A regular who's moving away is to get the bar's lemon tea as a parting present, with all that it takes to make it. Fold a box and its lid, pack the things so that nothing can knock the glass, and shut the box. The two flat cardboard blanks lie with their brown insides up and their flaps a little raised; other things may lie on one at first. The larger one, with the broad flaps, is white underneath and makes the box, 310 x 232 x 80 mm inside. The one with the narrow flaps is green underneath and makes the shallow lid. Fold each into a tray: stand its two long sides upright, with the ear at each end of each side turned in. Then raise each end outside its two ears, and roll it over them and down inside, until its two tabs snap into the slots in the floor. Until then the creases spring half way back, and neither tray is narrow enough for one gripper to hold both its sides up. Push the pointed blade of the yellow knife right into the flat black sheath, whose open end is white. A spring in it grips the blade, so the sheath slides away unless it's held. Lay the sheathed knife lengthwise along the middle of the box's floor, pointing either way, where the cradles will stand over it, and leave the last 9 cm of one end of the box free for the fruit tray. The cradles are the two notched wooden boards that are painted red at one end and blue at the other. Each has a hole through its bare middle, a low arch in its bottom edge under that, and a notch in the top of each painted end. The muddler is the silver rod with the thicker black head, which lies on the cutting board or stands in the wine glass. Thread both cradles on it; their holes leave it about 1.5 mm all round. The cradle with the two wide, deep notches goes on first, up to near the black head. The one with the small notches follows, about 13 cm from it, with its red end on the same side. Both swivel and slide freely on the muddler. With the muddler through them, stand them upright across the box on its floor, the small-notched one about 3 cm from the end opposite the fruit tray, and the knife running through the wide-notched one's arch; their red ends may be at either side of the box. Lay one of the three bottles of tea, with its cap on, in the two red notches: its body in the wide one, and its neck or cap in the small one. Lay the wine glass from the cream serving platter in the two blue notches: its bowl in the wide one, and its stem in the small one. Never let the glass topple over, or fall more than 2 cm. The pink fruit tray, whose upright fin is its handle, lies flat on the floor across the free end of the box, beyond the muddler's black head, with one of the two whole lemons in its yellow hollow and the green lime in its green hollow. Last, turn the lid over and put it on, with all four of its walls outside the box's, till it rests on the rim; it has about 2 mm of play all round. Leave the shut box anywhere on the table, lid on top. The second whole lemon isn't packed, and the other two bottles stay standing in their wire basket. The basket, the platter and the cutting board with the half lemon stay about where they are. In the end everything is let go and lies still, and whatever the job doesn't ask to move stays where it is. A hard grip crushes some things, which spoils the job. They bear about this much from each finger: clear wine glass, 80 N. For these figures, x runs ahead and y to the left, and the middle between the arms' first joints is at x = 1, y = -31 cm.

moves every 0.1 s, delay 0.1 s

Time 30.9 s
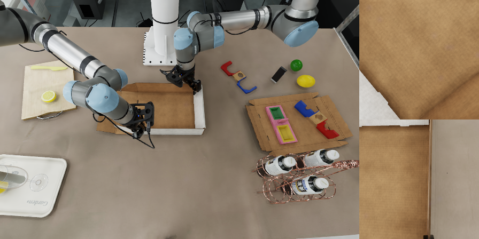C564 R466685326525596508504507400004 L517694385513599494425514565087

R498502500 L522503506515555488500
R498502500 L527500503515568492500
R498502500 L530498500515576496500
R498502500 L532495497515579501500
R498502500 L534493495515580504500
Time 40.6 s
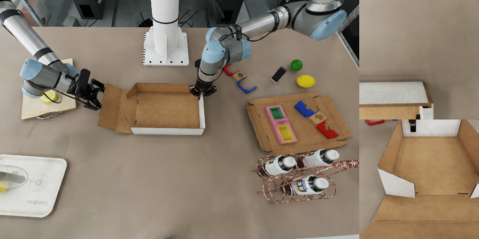C564 R425689363572570499500500400075 L532694374501600500600499501010

R540516501501500508500
R542506501500500515500
R544495502500500519500
R547483502500500522500
R549475502500500522500
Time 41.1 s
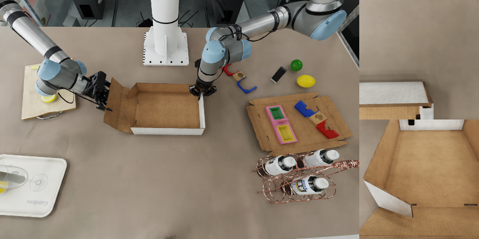C564 R435691362563577500499500400075 L532694374501600500600499501010

R543473502500499518500
R537474503500499513500
R526471503500499512500
R517468502500500511500
R517468502501501515500
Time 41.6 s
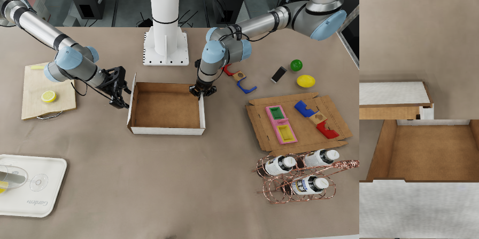C564 R448683363547588500500500400075 L532694374501600500600499501010

R519470501501502519500
R518478501503508519500
R516487501504514518500
R513496504507526518500
R511503505509536518500
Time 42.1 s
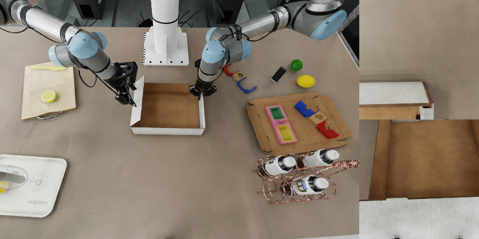C564 R452677363532595500494502400075 L532694374501600500600499501010

R508507506510546520500
R507510507510552522500
R502513510508555522500
R498515512506556522500
R493521514505557517500
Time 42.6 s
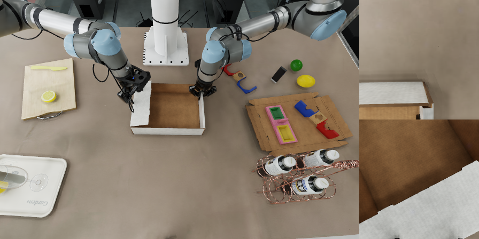C564 R455679364511599500448506415075 L532694374501600500600499501010

R491524515503558512500
R488527516502558506500
R487529517500558502500
R485529517500553500500
R484528516499548499500
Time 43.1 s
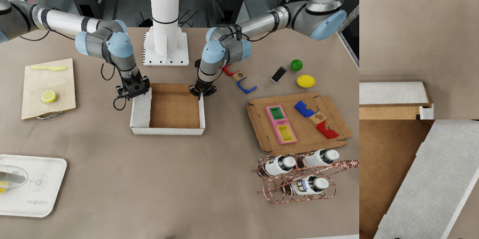C564 R452685368500600500409500459075 L532694374501600500600499501010

R484528514500539500500
R484528511500532500500
R487522508500520500500
R491517505500511500500
R494511503500505500500
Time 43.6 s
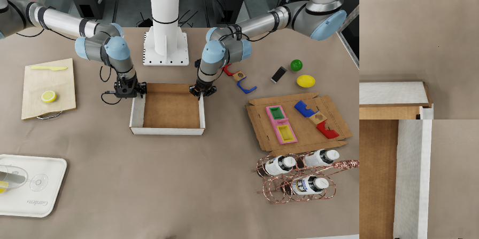C564 R448693372500600500400500499075 L532694374501600500600499501010

R497507502
R498504501
R498503501
R499502501
hold
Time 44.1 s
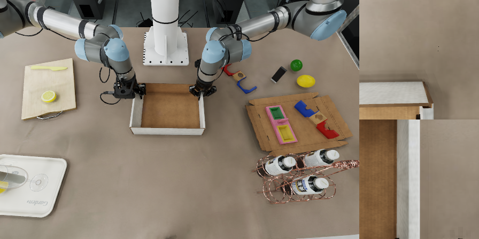C564 R447695372500600500400500500075 L532694374501600500600499501010

hold
hold
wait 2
R505498500500500500460 L500496500500500500540
R510496500500500500460 L500492500500501500540
R513495500500500500460 L500473500500500500540
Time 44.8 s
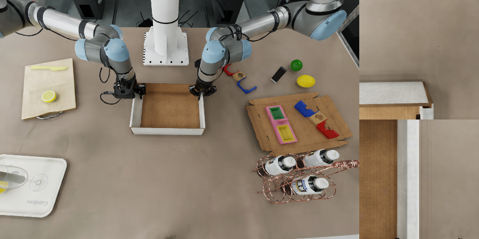C564 R447695373500600500400500500075 L532694374501600500600499501010

R514495499 L500455500500500501540
R512496499500500500460 L503432500499497501537
R511496500500500500460 L505415500499494501522
R507498500500500500465 L515415501500482500506
R503499500500500500465 L524421501500470500505
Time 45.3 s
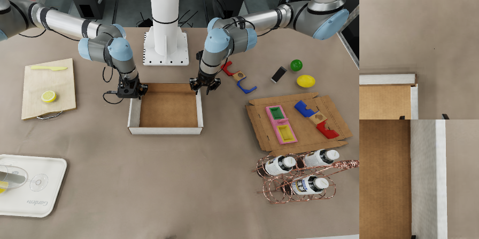C564 R451694372500600500400500500022 L532677374500600500600500505053

R502499500500500500479 L536448502500454500500
R501499500500500500491 L545473502500442500500
R497499500500500500491 L549489503500436500500
R493499500500500500491 L550497503500434500500
R478499501 L549498502500434500500
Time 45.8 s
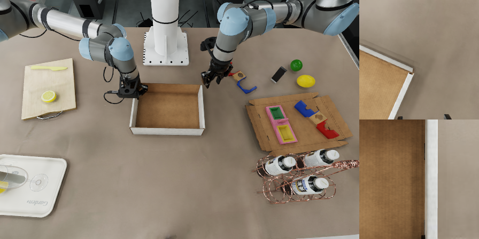C564 R451694373500600500400500500010 L543665374500600500587499549054

R464499502500499500491 L549497502500435500500
R447499503 L545496502500439500500
R435499504500498500491 L543496502499444500500
R430498504 L535496502499454500500
R429498504500497500491 L528497501499463500500
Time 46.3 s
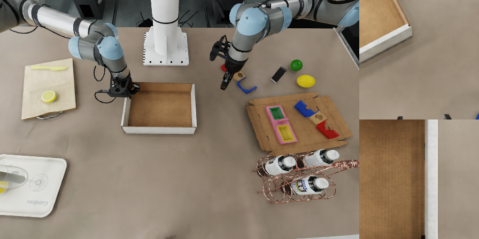C564 R440694373500600500400500499010 L557664375500600500540499592054

R500500500500500500491 L500500500500500500500
R500500500 L500500500500500500500
R514500499 L496500500500505500500
R514500499 L498501501
R514500499
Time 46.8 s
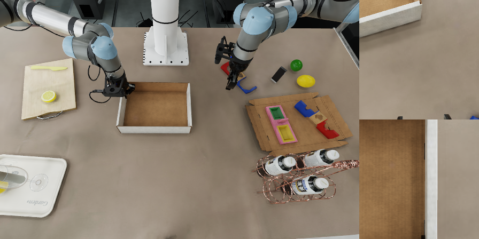C564 R436694374500600500400500499010 L560664375500600500526500596054

R510500500
R508500500
R505500500
R503500500
hold
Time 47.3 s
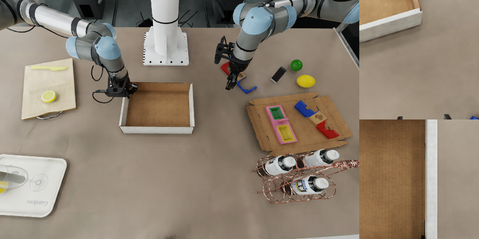C564 R439694374500600500400500499010 L560664375501600500526500596054

hold
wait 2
R494495500 L525500508499490492500
R487490501 L549499517498480484500
R478491502 L579499527498469475500
R470492502500499500491 L600498535498460468500
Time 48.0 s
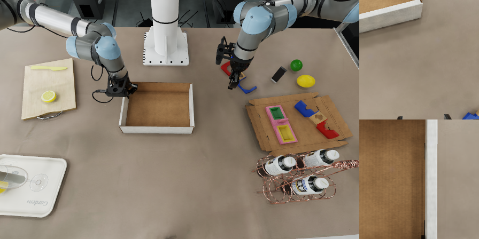C564 R438694374499600500400500499010 L565664377506600500519499598054

R463495501 L611497539500456464500
R458497502 L615496542503454462500
R455497502500498500491 L614496543506455463500
R454498502 L612495543509455464500
R455498502 L605495540512457467500
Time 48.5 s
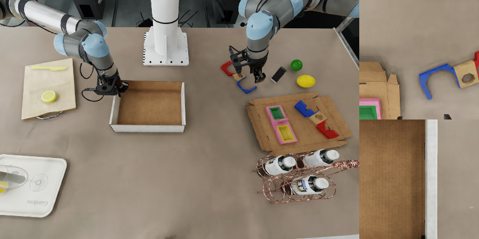C564 R427693375499600501400499498010 L597664388539591512475499597054

R456499502500498499491 L599496538514459470500
R461500502 L581496532513466476500
R466501501 L566497526512472481500
R478501501 L541498517508482489500
R487501500 L522499509504490494500
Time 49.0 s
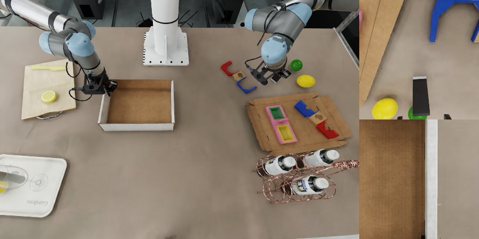C564 R415693376499600501400499497010 L624663398554574541440500580054

R494501499 L510499504502495498500
R498500499 L504500501
hold
hold
hold
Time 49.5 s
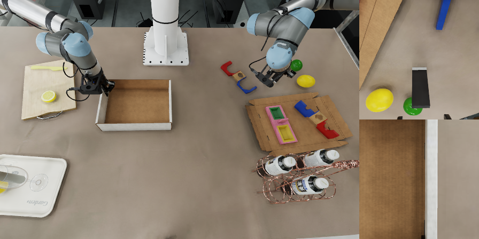C564 R413694376500600501400500496010 L628663400554571546435500576054

hold
R499495499499500500540
R499491499499500500540
R499472500499500500540
R500454500500499500540
R495432502500497500530
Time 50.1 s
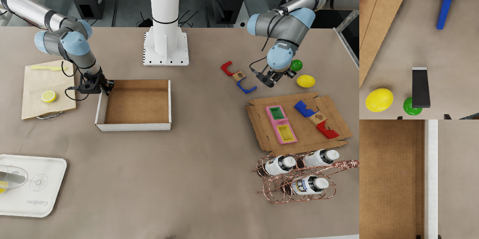C564 R412691375500600500400500496030 L628663400553571546434500576054

R490416505500495500514
R470420514500487500500
R451429522500479500500
R428455531500469500500
R412478538500461500500
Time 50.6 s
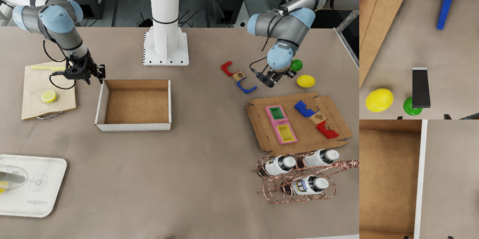C564 R406670378500600500401500487053 L628663400553571546434500576054

R403491542500456500500
R399498544500455500500
R399498544500454500500
R400498545500455500500
R401497544500455500500
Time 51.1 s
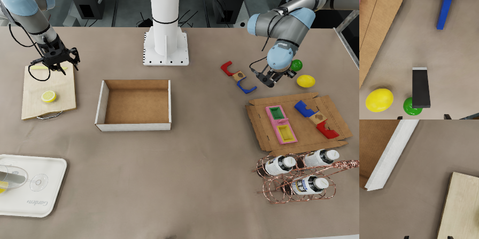C564 R374667391499600500419499442053 L628663400553571546434500576054

R401496544500455500500
R400497543500456500500
R399497543500456500500
R400498542500456500500
R401498542500456500500
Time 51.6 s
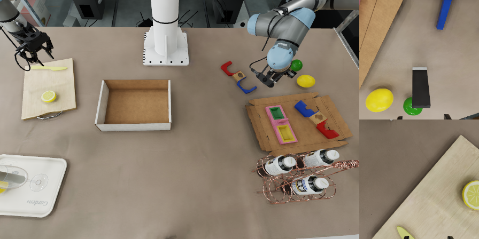C564 R347666403500600499450499414053 L628663400553571546434500576054

R406498540500459500500
R411498538500461500500
R427498531500468500500
R441498525500474500500
R463498516500484500500
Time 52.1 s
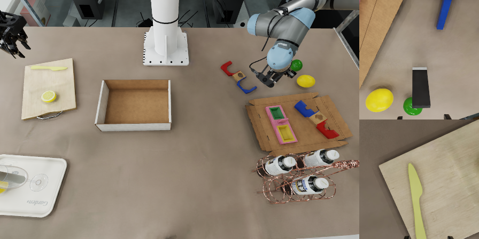C564 R320666414500600499489499401053 L628663400553571546435500576054

R481498508500491500500
R492499504500496500500
R498500501
hold
hold
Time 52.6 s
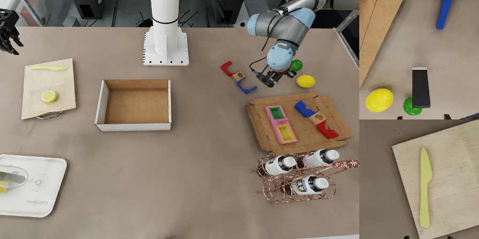C564 R313666417500600499499499400053 L628663400553571546435500576054

hold
R500519500 L513517512500502500500
R500539501501500501500 L526535524
R500561501 L538551534500504500500
R501576501 L546562542500504499500
R501577501 L542554537500503499500
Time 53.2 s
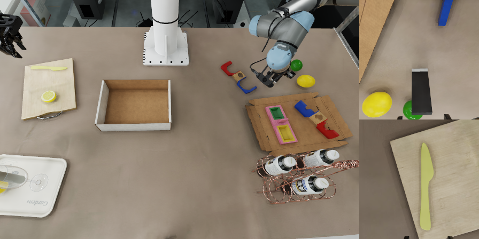C564 R312673417500600500499500400053 L633670404554571545436500577054

R501574501500501500500 L536543531
R502557501 L525527521
R502542501 L516516512
R502526500 L508508506
R502515500 L503504501
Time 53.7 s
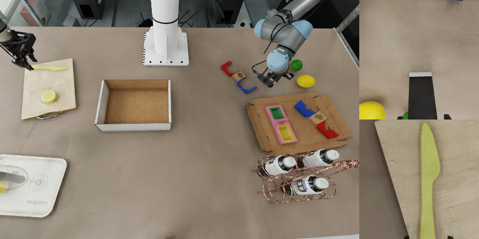C564 R312693417499600500499500400053 L642681412555571544438500578054

R502508500 L501502500
R502504500
R502502500
R502501500
hold
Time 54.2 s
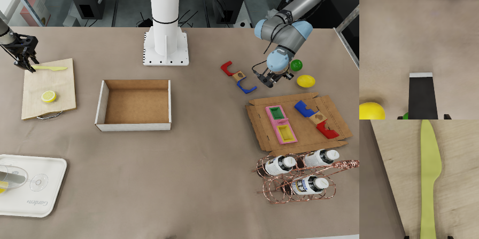C564 R313695417499600500498500400053 L642682412556570544438500578054

hold
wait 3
R500500500500500499460 L500500500500500500460
R500500500500500499460 L500501500500500501460
R500500500500500499460 L500497500500500501460
L500493500
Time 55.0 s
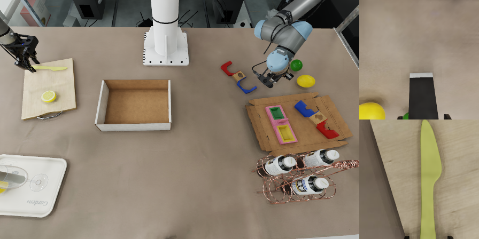C564 R313695418500600500499500400045 L642682412556570544438500578049

R500500500 L500500500
R500500500500500500515 L500500500500500500505
R499497500500500500515 L500502500500500500505
R499498500500500500515 L500502500500500500505
R499498500500500500515 L500501500500500500505
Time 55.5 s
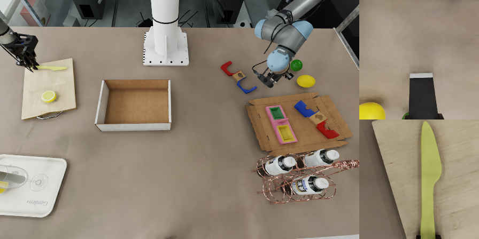C564 R314695418501600500499500400027 L642682412555571544438500578037

R498498500500500500506 L500501500500500500505
R499498500
hold
hold
hold
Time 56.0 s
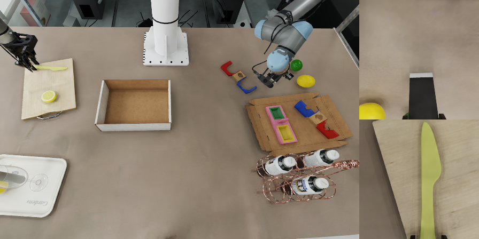C564 R313694418501600500499500400037 L642682412555571544438500578042

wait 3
R499502501500500501500
R499503501500501502500
R500503501
R500503501
R501502501
hold
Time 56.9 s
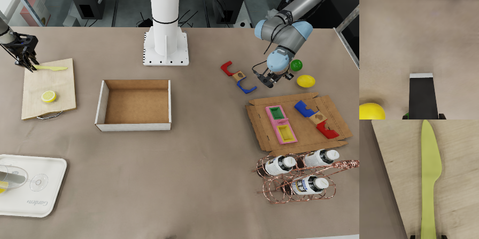C564 R313695418500600500498500400037 L642682412555571544438500578042

hold
hold
hold
hold
R500500499500500500463 L500499500500500500460
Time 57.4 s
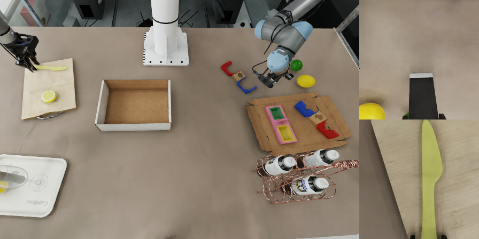C564 R313695418499600500498500400037 L642682412555571544438500578042

R501500499500500499463 L500500500500500500460
R501500499500500499463 L500495500500500500460
L500491500
R500496500500500500478 L498476500500500500462
R500493500500500500478 L498462499499500500462
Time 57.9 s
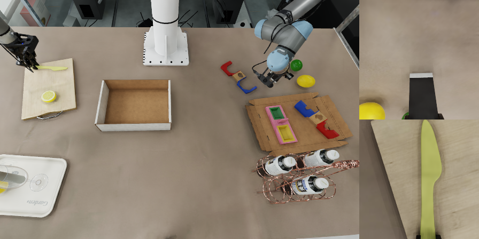C564 R313695418500600500498500400022 L642681412555571544438500578037

R500475500500500500478 L491455496498502501462
R499458500 L485453493496503503490
R503441497 L471465488493506505490
R508429494499499501490 L459477483490508507490
R525436482496499501490 L448489479488510509490
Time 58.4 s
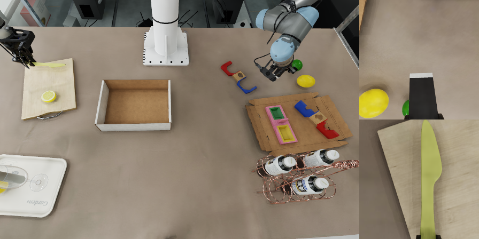C564 R314687417500600500498500400022 L638670411555573541440501580037

R540446472494499501490 L439497476486511511490
R556464460491499500490 L424501471483514514490
R567479451490499500490 L412502466481516516490
R578487444488499500490 L402502462479518518490
R586491438487498500490 L395501460478519519490
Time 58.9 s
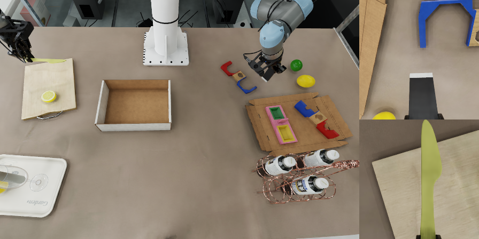C564 R327672408500600493499493400022 L619669403549584522450507586037

R589492436487498500490 L392500459478519521490
R589491436487498500490 L391500460479519522490
R589491436487498500490 L391500460480519523490
R588491437487499500490 L392499460480519523490
R588492437487499500490 L393499461481519523490
